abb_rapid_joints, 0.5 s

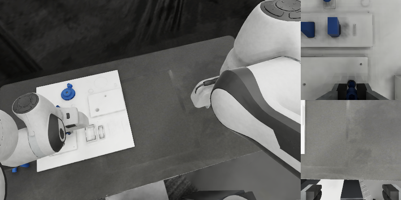R joints 1 -37 -1 -158 -1 119 46, 325 -249 316, -4 -1 -100, -1 -100 1, 77. L joints 2 26 0 -140 0 167 50, 477 266 39, 1 0 -100, -4 -100 0, 11. Camera 167 8 790, 41 -12 -90, -30 -95 -1
T_ROB_R: MoveAbsJ [0.7,-37.3,-0.5,-158.3,-0.8,118.8,46.0], vmax, fine, tool0;
T_ROB_R: g_MoveTo 77.4;
T_ROB_L: MoveAbsJ [2.1,26.2,-0.2,-139.7,-0.3,166.6,49.9], vmax, fine, tool0;
T_ROB_L: g_MoveTo 11.5;

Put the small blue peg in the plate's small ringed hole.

T_ROB_R: g_MoveTo 77.7;
T_ROB_L: MoveAbsJ [2.2,27.5,-0.2,-139.3,-0.3,167.1,49.9], vmax, fine, tool0;
T_ROB_L: g_MoveTo 6.1;
